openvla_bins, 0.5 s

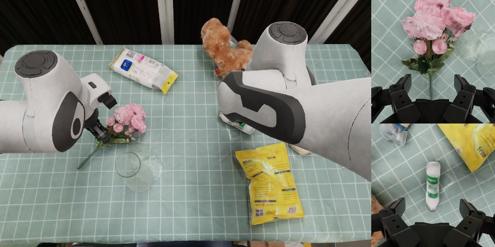R 182 -46 755, -2 37 93, -50 80 -33, 85. L -257 20 719, -1 37 93, 71 66 -26, 69. Camera 814, 2 -37 -93

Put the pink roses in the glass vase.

128 128 128 128 128 128 255 128 130 136 130 126 122 207
